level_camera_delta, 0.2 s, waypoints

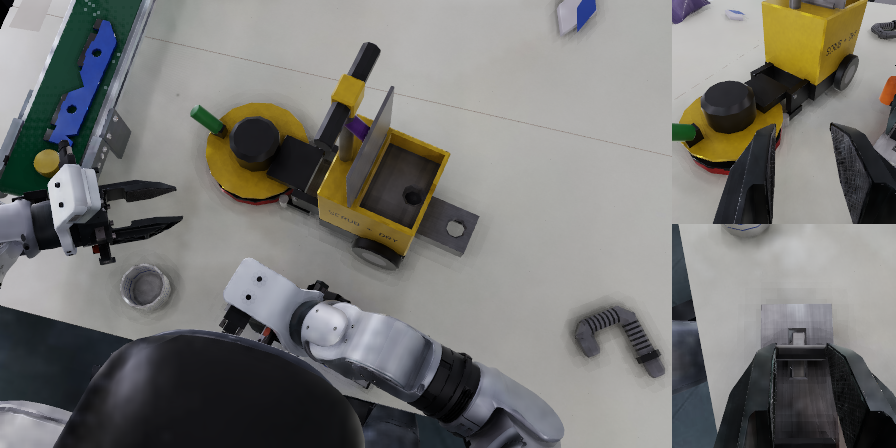R -88 708 111, -58 76 31, 49 1 87, 26. L -177 634 206, 93 26 27, 28 -1 -96, 30. Camera 761, 0 96 28, 100 0 0

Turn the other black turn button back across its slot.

R504501499501501498494 L500500500500500500501
